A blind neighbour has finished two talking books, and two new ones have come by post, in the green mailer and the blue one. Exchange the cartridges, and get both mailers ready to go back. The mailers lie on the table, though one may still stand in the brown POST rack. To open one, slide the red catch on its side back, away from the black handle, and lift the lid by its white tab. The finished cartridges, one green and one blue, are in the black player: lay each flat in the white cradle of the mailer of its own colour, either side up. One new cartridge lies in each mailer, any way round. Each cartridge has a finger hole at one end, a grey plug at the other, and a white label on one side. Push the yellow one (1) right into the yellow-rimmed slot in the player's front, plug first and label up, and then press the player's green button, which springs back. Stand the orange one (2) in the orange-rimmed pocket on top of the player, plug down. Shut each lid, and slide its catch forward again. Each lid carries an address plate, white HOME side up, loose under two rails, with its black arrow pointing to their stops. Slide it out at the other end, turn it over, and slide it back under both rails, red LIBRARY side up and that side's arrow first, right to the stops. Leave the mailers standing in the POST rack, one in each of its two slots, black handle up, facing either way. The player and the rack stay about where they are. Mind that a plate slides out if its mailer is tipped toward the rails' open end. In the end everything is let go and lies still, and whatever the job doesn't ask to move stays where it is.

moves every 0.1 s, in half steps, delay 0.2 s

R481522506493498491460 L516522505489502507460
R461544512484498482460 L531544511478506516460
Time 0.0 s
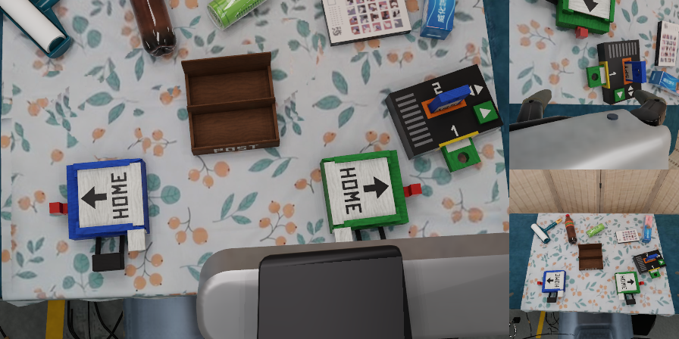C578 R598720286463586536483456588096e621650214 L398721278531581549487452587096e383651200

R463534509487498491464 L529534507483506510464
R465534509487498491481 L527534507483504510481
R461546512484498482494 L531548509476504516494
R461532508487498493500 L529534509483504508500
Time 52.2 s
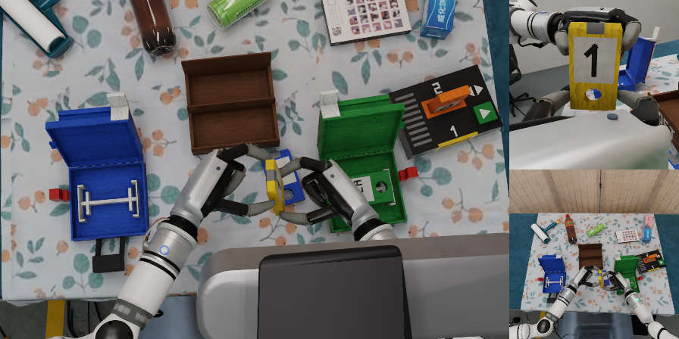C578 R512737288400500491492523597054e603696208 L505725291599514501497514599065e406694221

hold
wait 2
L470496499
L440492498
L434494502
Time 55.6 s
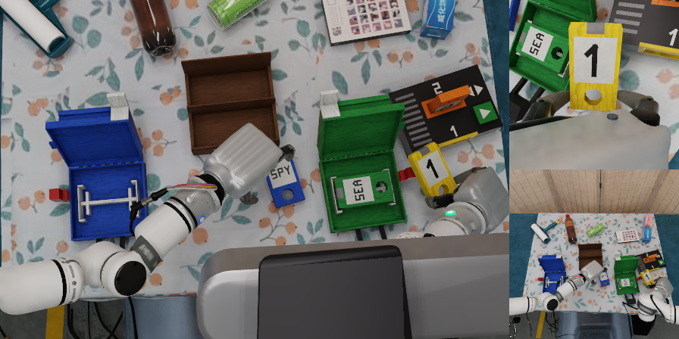C578 R582755292464591520584522550054e595676250 L507751298530595491567486573078e418673250

R544512502487518471490 L514526505518518526500
R538510500486516475490e449504527 L514522503514516523500
R528506501492512481490e460500522 L510516503510510517500
R514504501497506490490 L508516505510510517500
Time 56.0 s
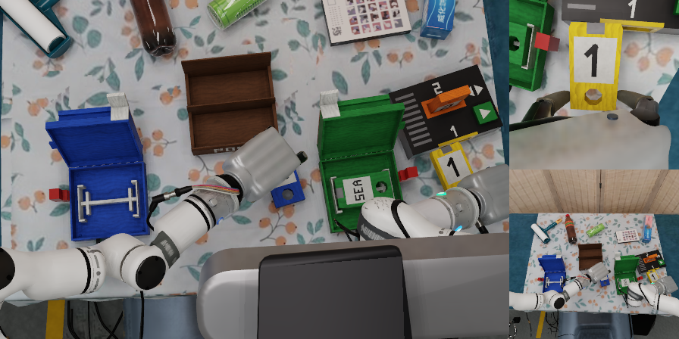C578 R590756292483597515592510538054e587679255 L510756298513599500577490563078e425671254

R504504498 L508518505510512519500
L510516505510512517500
L506510501505506509500
L504508500505506507500
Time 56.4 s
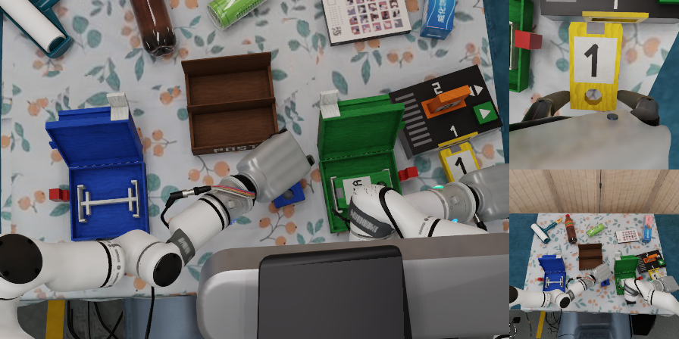C578 R592757293490599514594505535054e582679258 L512759300499600508583497555078e432669257

Re497486508 L504510504507508511500
Re495484510 L506512503509508513500
L506514503509508513500
L506510501505506509500
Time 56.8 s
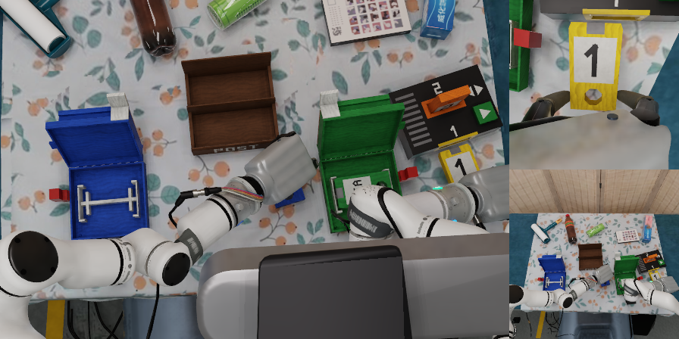C578 R592757292490599513594505535054e582678258 L512761300492599513586500551078e436668258

L502502502
hold
hold
hold
